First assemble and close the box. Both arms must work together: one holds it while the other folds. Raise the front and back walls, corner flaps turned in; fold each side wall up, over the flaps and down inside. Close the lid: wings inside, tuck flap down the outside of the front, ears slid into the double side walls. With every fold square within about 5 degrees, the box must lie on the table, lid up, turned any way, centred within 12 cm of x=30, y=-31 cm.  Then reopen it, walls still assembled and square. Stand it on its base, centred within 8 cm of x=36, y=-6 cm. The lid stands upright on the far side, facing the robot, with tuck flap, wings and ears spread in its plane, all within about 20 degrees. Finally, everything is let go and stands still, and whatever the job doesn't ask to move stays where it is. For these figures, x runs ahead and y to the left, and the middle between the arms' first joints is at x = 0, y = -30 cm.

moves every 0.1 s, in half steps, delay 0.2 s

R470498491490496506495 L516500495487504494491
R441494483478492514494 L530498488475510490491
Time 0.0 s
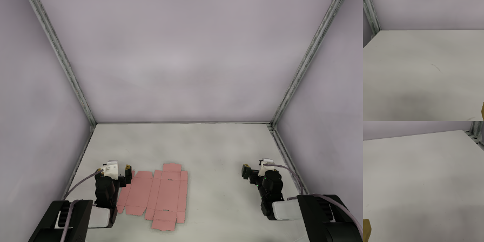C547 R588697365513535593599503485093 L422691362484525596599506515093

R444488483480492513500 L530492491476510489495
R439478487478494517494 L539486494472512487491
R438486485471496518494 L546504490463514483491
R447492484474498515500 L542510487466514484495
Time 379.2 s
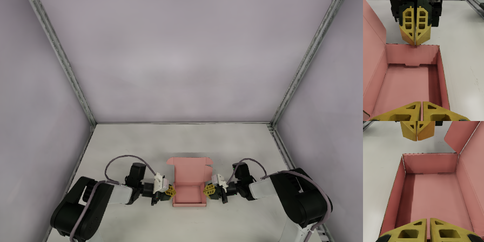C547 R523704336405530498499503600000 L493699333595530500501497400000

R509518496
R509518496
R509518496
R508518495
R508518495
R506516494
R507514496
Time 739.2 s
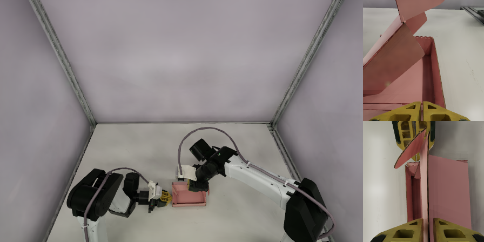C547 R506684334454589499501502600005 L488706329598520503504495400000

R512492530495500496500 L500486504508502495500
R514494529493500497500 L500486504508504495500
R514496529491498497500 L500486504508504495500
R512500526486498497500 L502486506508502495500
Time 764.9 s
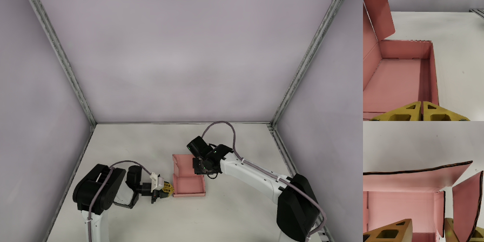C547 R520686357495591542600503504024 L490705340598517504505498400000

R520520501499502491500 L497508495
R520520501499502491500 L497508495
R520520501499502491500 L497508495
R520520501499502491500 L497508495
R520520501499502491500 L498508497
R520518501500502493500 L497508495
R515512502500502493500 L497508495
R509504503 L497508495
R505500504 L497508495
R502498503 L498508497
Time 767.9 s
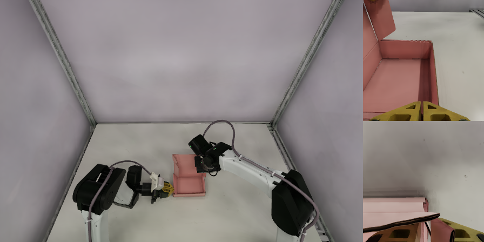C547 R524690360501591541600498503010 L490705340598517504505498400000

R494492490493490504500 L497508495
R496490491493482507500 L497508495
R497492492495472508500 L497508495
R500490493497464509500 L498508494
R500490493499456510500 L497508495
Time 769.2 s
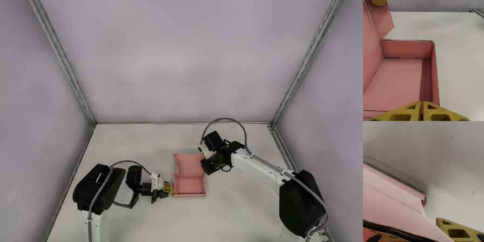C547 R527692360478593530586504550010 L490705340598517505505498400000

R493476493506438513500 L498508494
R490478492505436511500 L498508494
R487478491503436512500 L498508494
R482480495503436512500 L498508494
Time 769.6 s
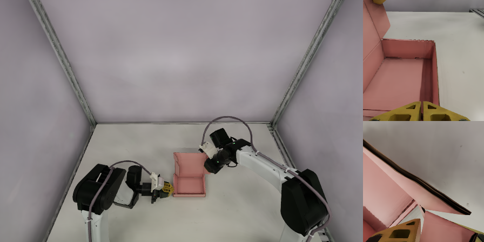C547 R530692361469592525570504571010 L490705340598517505505498400000

R483486492500436512500 L498506494
R482490487498436511500 L498506494
R484490486498436511500 L498508494
R483488485498436511500 L498508494
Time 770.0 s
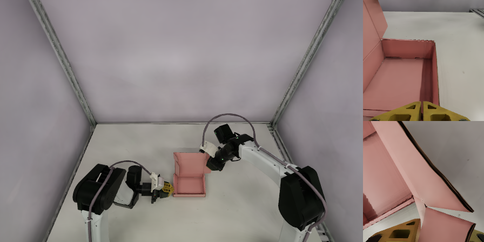C547 R530690363462591518548503588010 L490705340598517505505498400000

R485488484497436509500 L498506494
R484488482497438509500 L498506494
R486490478495440510500 L498506494
R489490476492446510500 L498506494
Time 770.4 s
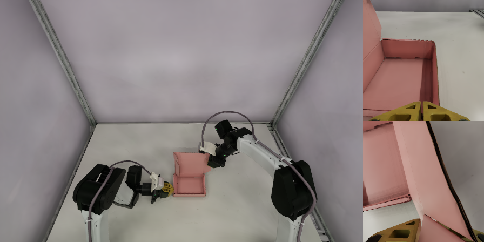C547 R530690366459591508521501598010 L490705340598517505505498400000

R489490476492452510500 L498506494
R489490476490464511500 L498508494
R489490472489472509500 L498506494
R490488473488482510500 L498506494
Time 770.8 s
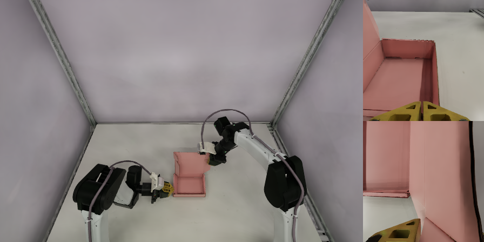C547 R530690367458591499496499600010 L490705340598517505505498400000

R489488476488488510500 L498508494
R489488476488494510500 L498508494
R489490479489496509500 L498506494
R489490479490498511500 L498506494
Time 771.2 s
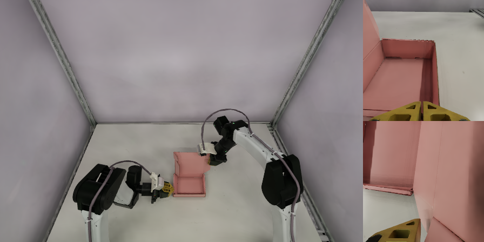C547 R530690366459591495488500599010 L490705340598517505505498400000

R487490480490498511500 L498508494
R487490480490498511500 L498506494
R487490480489498509500 L498506494
R487490480489498509500 L498508494
R487490480490498511500 L498506494
R487490480490498511500 L498506494
R487490480489498509500 L498508494
R487490480489500509500 L498506494
R487490480488498510500 L498508494
R489490479488500510500 L498508494
R487490480489500509500 L498508494
R488490481490500511500 L498508494
R488490481490500511500 L498506494
R488490481490500511500 L498506494
R488490481490500511500 L498506494
R487490480490500511500 L498508494
R490492480489500509500 L498506494
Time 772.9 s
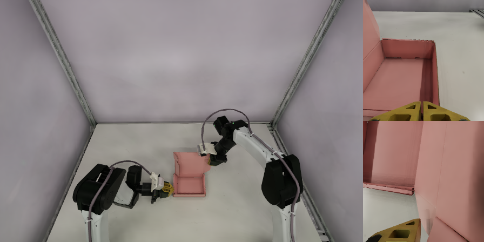C547 R530690366459591494487500599010 L490705340598517505505498400000

R494492483490500506500 L498506494
R496494483492500505500 L498506494
R497494488493500504500 L498508494
R497496488495500503500 L498508494
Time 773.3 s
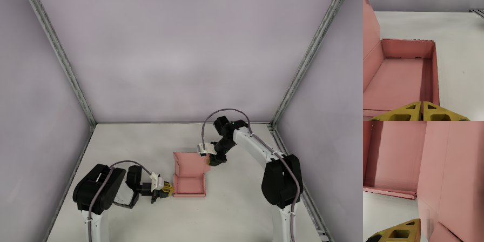C547 R529690365456590493486501599010 L490705340598517505505498400000

R497496488495500503500 L498506494
R499496491485506503500 L498506494
R501496490477512501500 L498506494
R503496493468518502500 L498506494
R503500491463524502500 L498506494
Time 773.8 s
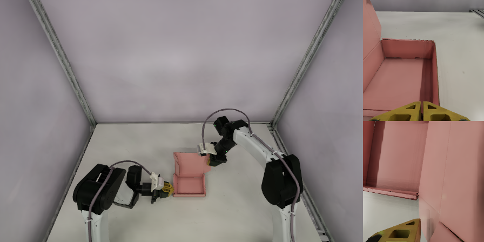C547 R529689365456589491487503599010 L490705340598517505505498400000

R503500486469520501495 L498506494
R500498481477514501495 L498506494
R496494483484508501495 L498506494
R494496490489506502500 L498506494
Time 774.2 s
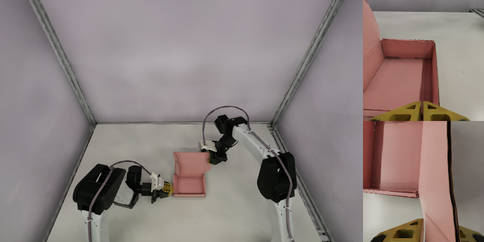C547 R530690366455588485494514599004 L490705340598517505505498400000

R493496493492506503500 L498506494
R494496494492504503500 L498506494
R494496494492504503500 L498506494
R494496490499504503507 L498506494
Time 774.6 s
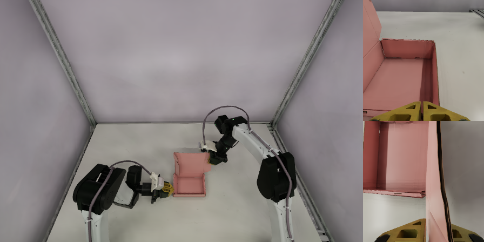C547 R530690365455588483496516599001 L490705340598517505505498400000

R494494487506504501500 L498506494
R494494483513504501500 L498506494
R494494480517504501500 L498506494
R496496483519504500500 L498506494
R499496487519502497500 L498506494
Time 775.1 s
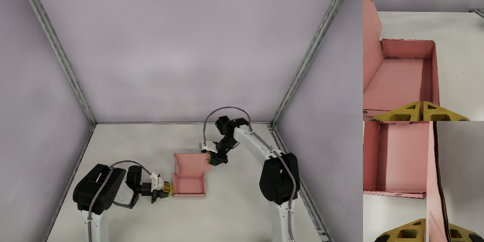C547 R530690364454588487497513599001 L490705340598517505505498400000

R499496491517502496500 L498506494
R498496494514502496500 L498506494
R498496497511502495500 L498506494
R498496497508502495500 L498506494
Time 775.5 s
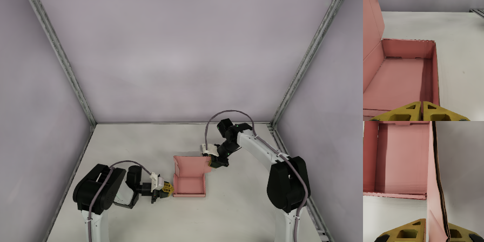C547 R530689362452588493497507600001 L490705340598517505505498400000

R499496498507502496500 L498506494
R500498496506502494500 L498506494
R500498496504502495500 L498506494
R500498496504502495500 L498506494
R500498496504502495500 L498506494
R500498496504502495500 L498506494
R500498496504502495500 L498506494
R500498496504502495500 L498506494
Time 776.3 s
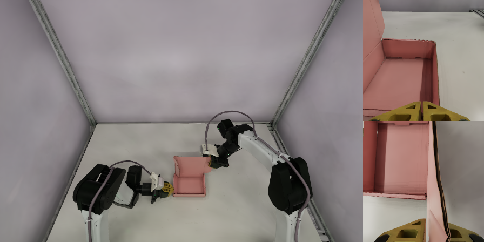C547 R530689362452588494497505600001 L490705340598517505505498400000

R499498498504502495500 L498506494
L498506494
L498506494
L498506494
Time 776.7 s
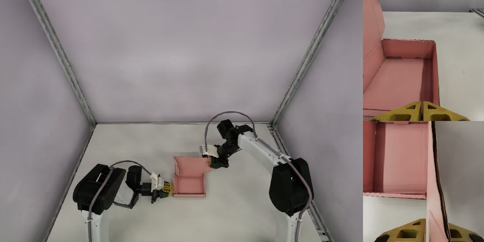C547 R530689361453588496498504600001 L490705340598517505505498400000

L498506494
L498506494
L498506494
L498506494
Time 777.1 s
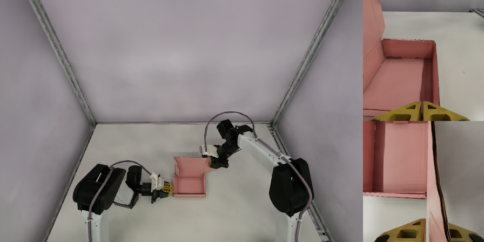C547 R530689361454589496498503600001 L490705340598517505505498400000

L498506494
L498506494
L498506494
L498506494
L498506494
L498506494
L499496498
L501488502500500500500
L497474502
L493458500
L493456500495488503514
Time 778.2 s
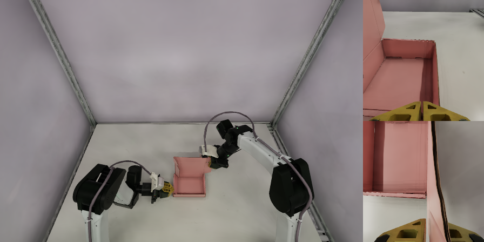C547 R530689361455589497498503600001 L490705340598517505505498400000

L494456502494478506506
L497452502494472509500
L501446509495468508500
L506440513498466508505
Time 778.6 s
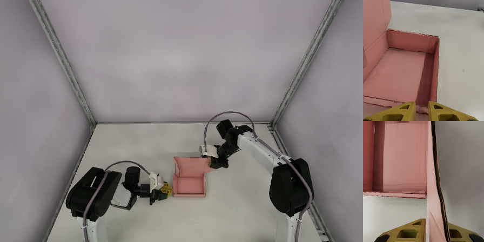C547 R530689361455589497498503600001 L488705339596524512515489402006

L506442510495466508506
L505442511494464509506
L503442512494462509500
L504442509494462509500
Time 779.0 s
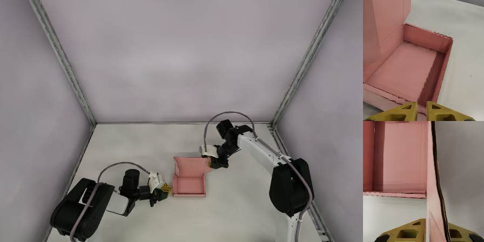C547 R530689361455589497498503600001 L487702339591533527534483407006

L503444508491460508500
L503444508491460508505
L503442508491460508505
L503440512491460508505
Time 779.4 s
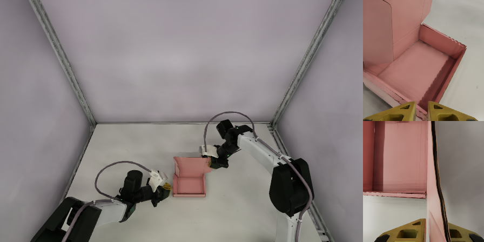C547 R530689361455589497498503600001 L487698339582542539550480416008

L506432517493458507500
L509420525496458505500
L512414526498456504500
L510414527498456504505
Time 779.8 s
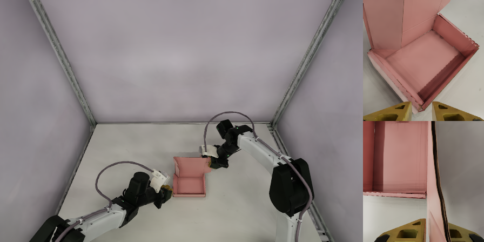C547 R530689361455589497498503600001 L487696338567556549569477432014

L511414524498456504505
L511414524498456504505
L513414525499456503500
L515420526497456502500
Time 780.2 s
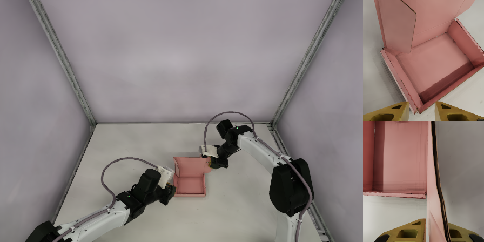C547 R530689361455589497498503600001 L488692339551566555583479448019

L515432526495454503500
L513442525493454504505
L514444522493456504505
L513446525493456504505
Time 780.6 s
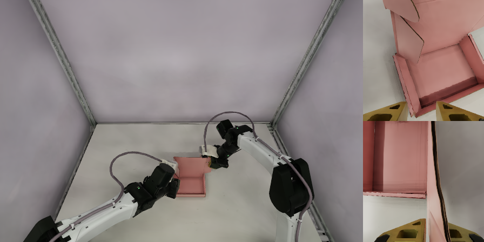C547 R530689361455589497498503600001 L490686341536572559592483465021

L513448525493456504500
L512454523493456504500
L511458517493458504500
L506462510498468501500
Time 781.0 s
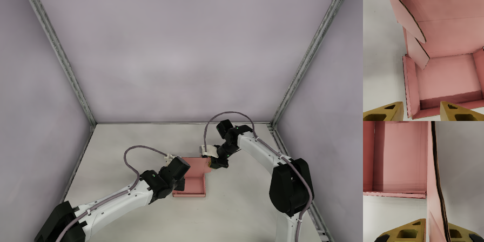C547 R530689361455589497498503600001 L492683345515580558599490489027

L506464510498468501505
L506464510497466502500
L514462515495462503505
L512466511493460504500
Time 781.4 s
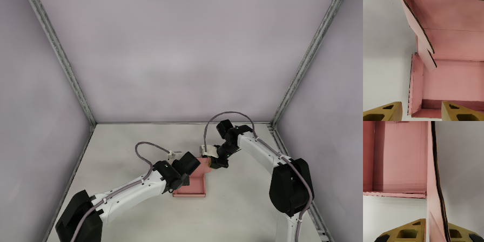C547 R530689361455589497498503600001 L493683347499585553600497507031

L504468502497470502500
L498470497500482500500
L496470493503492498500
L504466500507496496500
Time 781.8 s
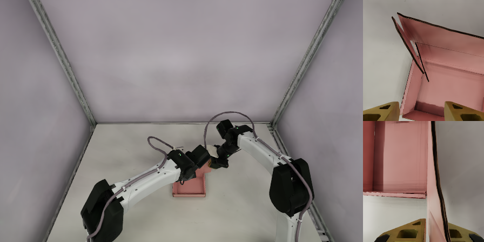C547 R530689361455589497498503600001 L495683349487587547597501524034

L512464504509498492500
L514464507509500492500
L516466506509500492500
L516464506511502491500
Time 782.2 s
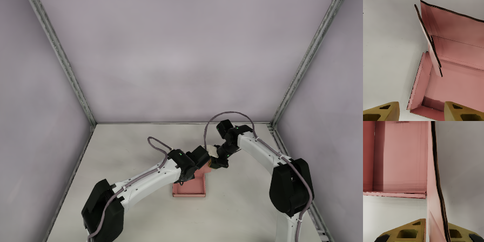C547 R530689361455589497498503600001 L493683348484588545596504527034

L517466508511502491500
L517466508511502491500
L517466508511502491500
L517466508511502491500
L517466508511502491500
L517466508509502492500
L514470507509500492500
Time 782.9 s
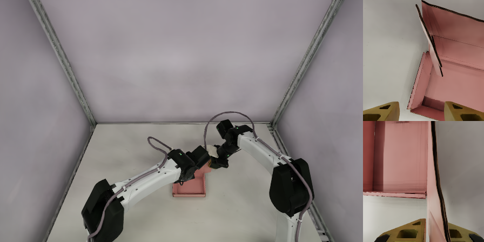C547 R530689361455589497498503600001 L493683348484588545596504527034

L509476506508500495500
L502484503505500497500
L502484503505500497500
L504486502504500495500
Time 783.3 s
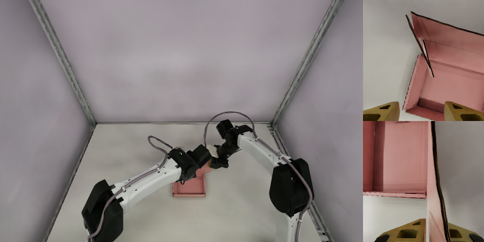C547 R530689361455589497498503600001 L494681348485587547596502526034

L504486502504500495500
L504486502504500495500
L504486502504500495500
L503486501504500495500
L501486502
L501486502
L500486500
L500486500
L507490503503496498500
L513494509503492498500
L510502512503492498500
L503522515
L493544514496496505500
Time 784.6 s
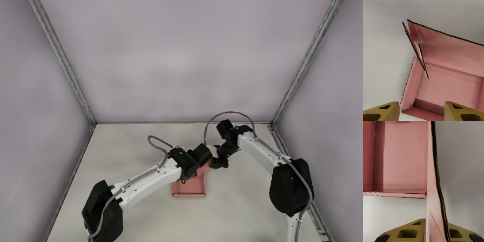C547 R530689361455589497498503600001 L496678350487586549596498528034

L490552518496498505500
L490560521496498505500
L489562524
L491554523
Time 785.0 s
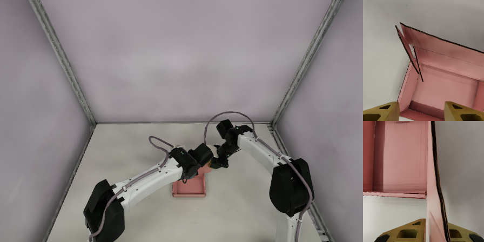C547 R530689361455589497498503600001 L496680350487586550596498529034

L492550522
L493546519
L492548517
L493546514495502503500
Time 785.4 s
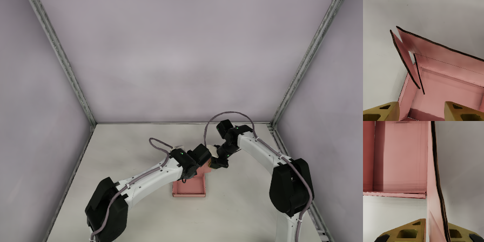C547 R530689361454589497498503600001 L496684353486586550595498530034

L491546513495502503500
L493546514495502503500
L493546512493504504500
L493544512493504504500
